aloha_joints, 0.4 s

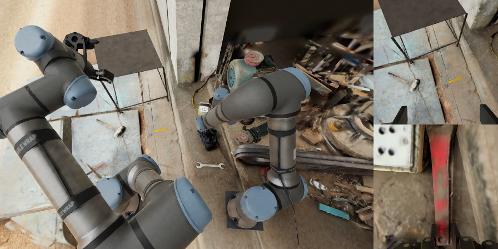R joints -63 -128 -118 -25 90 25, 526 -167 -19, -1 0 -100, 2 -100 0, 22. L joints -45 -54 -111 -86 71 41, 373 340 515, 46 -1 -89, 0 -100 1, 87. Camera -121 -10 1073, 50 1 -87, 5 -100 2
[-0.789, -0.934, -1.933, -1.494, 1.241, 0.717, 0.99, -1.106, -2.231, -2.057, -0.430, 1.576, 0.439, 0.25]

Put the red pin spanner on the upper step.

[-0.789, -0.934, -1.933, -1.494, 1.241, 0.717, 0.99, -1.105, -2.220, -2.059, -0.438, 1.576, 0.437, 0.00]
